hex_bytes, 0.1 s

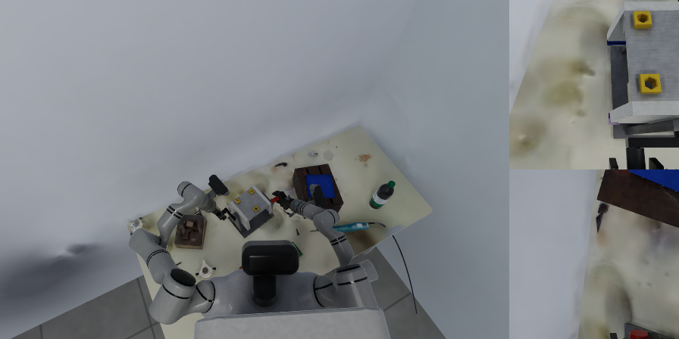R 123 1171 609, -49 64 60, 40 77 -50, 39. L -128 1173 530, 24 95 19, 63 -1 -78, 40. Camera 1287, 1 84 54, 100 -2 0

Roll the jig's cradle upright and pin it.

8008008008008008007C080080080080080080078D
